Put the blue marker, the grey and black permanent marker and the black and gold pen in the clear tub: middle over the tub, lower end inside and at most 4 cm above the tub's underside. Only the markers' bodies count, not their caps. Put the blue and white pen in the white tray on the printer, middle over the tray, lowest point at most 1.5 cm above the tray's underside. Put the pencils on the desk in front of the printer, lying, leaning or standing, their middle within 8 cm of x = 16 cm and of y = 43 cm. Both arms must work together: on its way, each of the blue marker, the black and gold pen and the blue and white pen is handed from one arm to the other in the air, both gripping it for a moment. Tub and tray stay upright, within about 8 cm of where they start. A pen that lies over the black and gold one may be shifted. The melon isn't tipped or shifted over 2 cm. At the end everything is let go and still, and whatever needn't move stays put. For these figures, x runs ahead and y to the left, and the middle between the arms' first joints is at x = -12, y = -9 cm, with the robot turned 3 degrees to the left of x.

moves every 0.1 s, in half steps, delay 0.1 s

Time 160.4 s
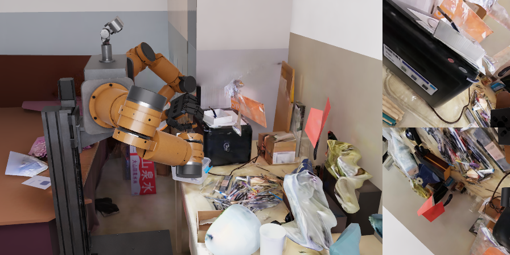C520 R520708715595531491486513402007e504641600 L518672754578563505563422498031e486639833

hold
R500500500500500500523
R500500500500500500523
R500500500500500500505
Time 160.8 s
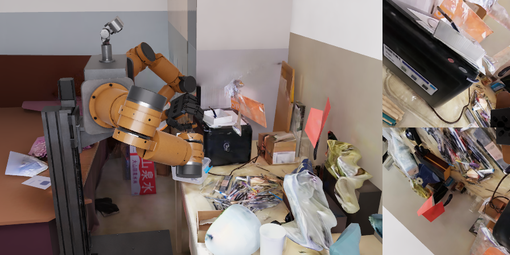C520 R520708715595531491486513402027e504641600 L518672754578563505563422498031e486639833

hold
hold
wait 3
R500498500
R500488500500502502500
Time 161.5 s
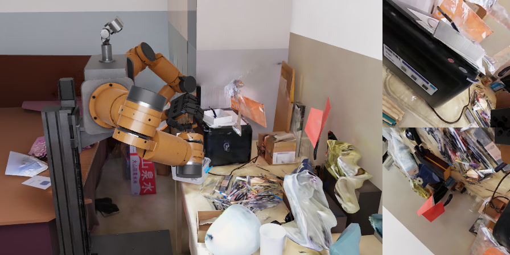C520 R520708715595531491486513402029e505640600 L518672754578563505563422498031e486639833

R500480498501504506500
R503464494503506508500
R505452493503508510500
R509454489504512515500
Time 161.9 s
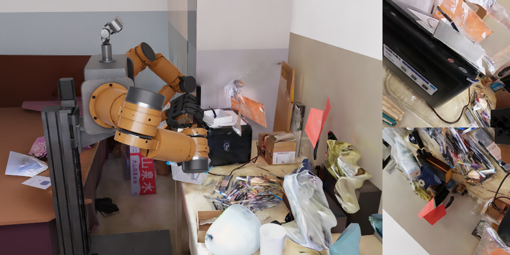C520 R520702714592536487481513403029e509635600 L518672754578563505563422498031e486639833

R512460483506516517500
R517470476507518521500
R520478470509520523500
R525482465509524525500
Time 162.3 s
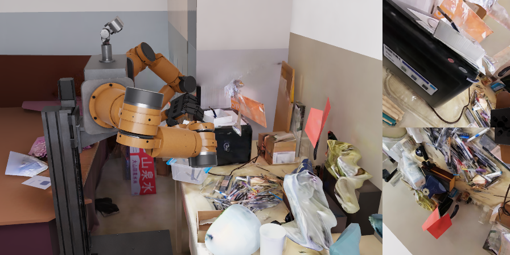C520 R523694710584550478467514407029e516630597 L518672754578563505563422498031e486639833

R525484461511528528500
R528486459512528528500e512532455
R528490459510528530500e508538453
R526494459512528530500
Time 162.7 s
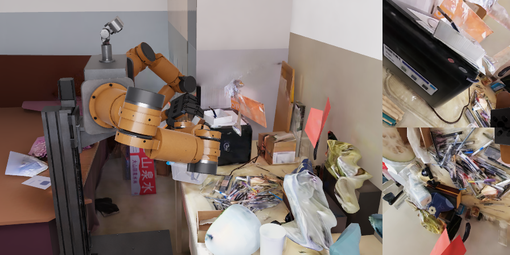C520 R529691701565569467445512417029e520633589 L518672754578563505563422498031e486639833

R526494459512528528500
R528498455513530526500
R528496457513530524500e489542458
R525498461511526524500e487540464
